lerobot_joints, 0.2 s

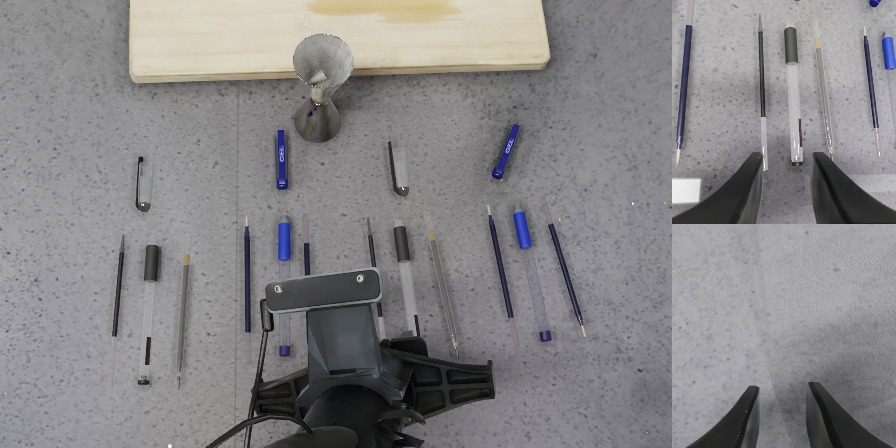R joints -36 61 -40 20 38 -30, 252 -414 85, 58 -19 -79, -30 -95 1, 25. L joints -64 102 -79 25 45 -84, 262 -72 71, 49 -27 -83, 3 -95 33, 24. Camera 154 5 718, 30 -6 -95, -2 -100 6
{"right_j1.pos": -36.2, "right_j2.pos": 60.6, "right_j3.pos": -40.3, "right_j4.pos": 19.9, "right_j5.pos": 38.3, "right_j6.pos": -29.9, "right_grip.pos": 25, "left_j1.pos": -63.8, "left_j2.pos": 101.9, "left_j3.pos": -78.5, "left_j4.pos": 25.5, "left_j5.pos": 45.5, "left_j6.pos": -84.3, "left_grip.pos": 24}

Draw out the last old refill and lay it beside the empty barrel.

{"right_j1.pos": -36.2, "right_j2.pos": 60.6, "right_j3.pos": -40.3, "right_j4.pos": 19.9, "right_j5.pos": 38.3, "right_j6.pos": -29.9, "right_grip.pos": 26, "left_j1.pos": -59.9, "left_j2.pos": 88.9, "left_j3.pos": -64.3, "left_j4.pos": 31.6, "left_j5.pos": 42.2, "left_j6.pos": -76.9, "left_grip.pos": 29}
